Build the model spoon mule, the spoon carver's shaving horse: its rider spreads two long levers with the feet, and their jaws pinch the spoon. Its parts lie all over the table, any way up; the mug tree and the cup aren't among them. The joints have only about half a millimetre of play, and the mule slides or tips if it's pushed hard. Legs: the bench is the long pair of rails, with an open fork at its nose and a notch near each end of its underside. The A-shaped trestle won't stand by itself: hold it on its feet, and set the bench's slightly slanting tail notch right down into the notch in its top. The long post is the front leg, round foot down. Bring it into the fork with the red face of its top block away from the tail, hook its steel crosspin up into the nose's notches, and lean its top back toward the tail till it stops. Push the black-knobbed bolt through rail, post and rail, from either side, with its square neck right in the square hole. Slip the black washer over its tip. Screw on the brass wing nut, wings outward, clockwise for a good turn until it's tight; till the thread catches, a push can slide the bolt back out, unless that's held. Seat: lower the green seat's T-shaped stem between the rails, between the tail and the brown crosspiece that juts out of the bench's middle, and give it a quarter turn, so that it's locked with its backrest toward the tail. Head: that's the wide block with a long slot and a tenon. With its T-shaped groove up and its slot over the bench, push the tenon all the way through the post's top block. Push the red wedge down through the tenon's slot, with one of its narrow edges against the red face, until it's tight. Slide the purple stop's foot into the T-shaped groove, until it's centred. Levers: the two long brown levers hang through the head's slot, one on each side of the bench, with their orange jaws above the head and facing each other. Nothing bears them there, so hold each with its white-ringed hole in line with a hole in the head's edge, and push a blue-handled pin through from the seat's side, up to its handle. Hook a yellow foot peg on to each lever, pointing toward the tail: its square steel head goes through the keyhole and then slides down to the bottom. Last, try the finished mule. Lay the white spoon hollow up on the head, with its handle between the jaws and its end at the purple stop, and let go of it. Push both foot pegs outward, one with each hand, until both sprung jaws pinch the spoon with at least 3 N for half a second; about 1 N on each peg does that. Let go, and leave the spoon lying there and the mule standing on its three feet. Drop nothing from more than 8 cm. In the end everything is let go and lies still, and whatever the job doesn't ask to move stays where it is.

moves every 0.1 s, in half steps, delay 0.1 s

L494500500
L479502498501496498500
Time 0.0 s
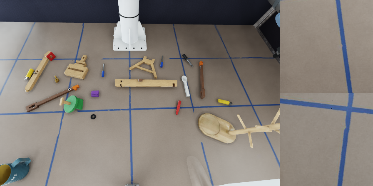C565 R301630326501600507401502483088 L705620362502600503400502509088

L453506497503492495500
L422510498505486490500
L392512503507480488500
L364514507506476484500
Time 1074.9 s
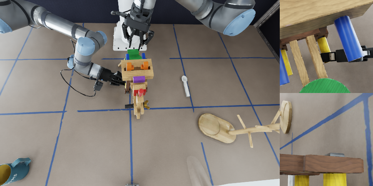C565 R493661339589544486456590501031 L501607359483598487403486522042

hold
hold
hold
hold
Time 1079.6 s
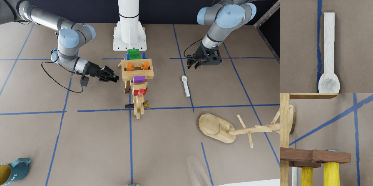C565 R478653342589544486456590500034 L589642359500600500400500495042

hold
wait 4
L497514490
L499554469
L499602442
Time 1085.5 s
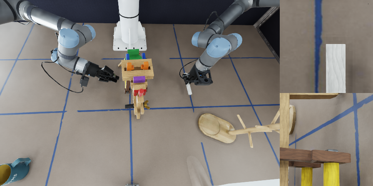C565 R478653342589544486456590500034 L590666346500600500400500496018

L501490498
L501494498
L501496496
L499496496
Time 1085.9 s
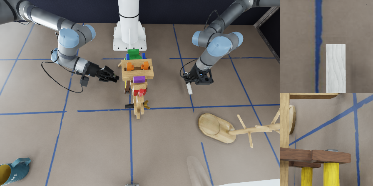C565 R478653342589544486456590500034 L590665346500600500400500496018

L499496496
L499498498
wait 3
R501496498
R509486487500504492500
R519470471497510484500
R531446451496518472500
R538420432494524458500
R542392417494532445500
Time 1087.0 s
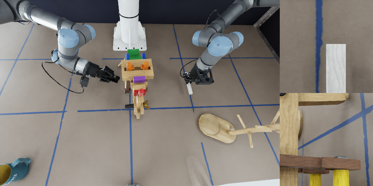C565 R480650339591538482461592500034 L590665346500600500400500496018

R541364406494536431500
R532336399497540420500
R515310395501544406500
R492290396506544394500
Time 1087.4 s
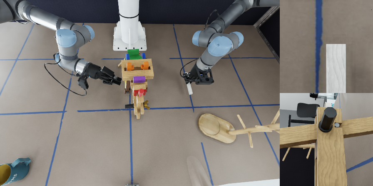C565 R485635327594513468487599501034 L590665346500600500400500496018

R462278399513544383500
R430274406519540375500
R397280412525536367500
R365296419530530362500
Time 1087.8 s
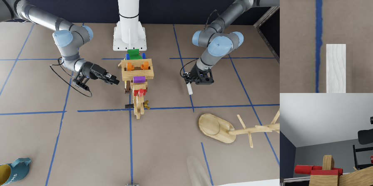C565 R483608314583472451534594503034 L590665346500600500400500496018

R338322427535524358500
R320354435537518358500
R311388441539512359500
R309424448541506363500
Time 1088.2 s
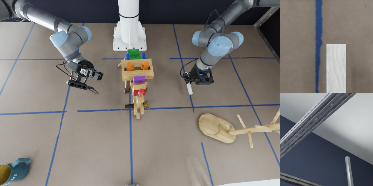C565 R465585305549440437580559507034 L590665346500600500400500496018

R317458454540502369500
R333486458539498378500
R352510465535494387500
R376524470531494401500
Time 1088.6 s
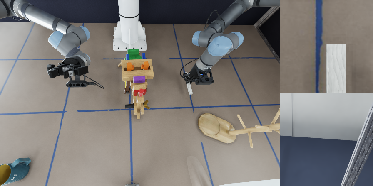C565 R443577298512434426599506510034 L590665346500600500400500496018

R399532476527492415500
R423534481521494431500
R448530486517494451500
R469522493511496467500
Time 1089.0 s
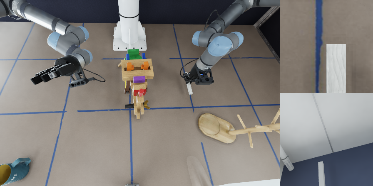C565 R430580295491443419594468511034 L590665346500600500400500496018

R482514497507498481500
R491508498503498491500
R496504501
hold
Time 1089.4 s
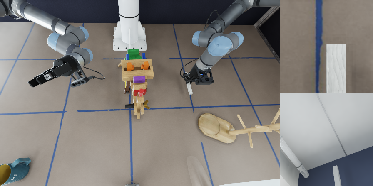C565 R427582294486447416590458511034 L590665346500600500400500496018

hold
hold
hold
R500502500501500498500
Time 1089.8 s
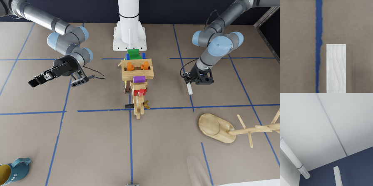C565 R426582294486447416590458512034 L590665346500600500400500496018

R493506498502498487500
R484514496506494471500
R477526494511490453500
R472542492517484432500
R472558490522480414500
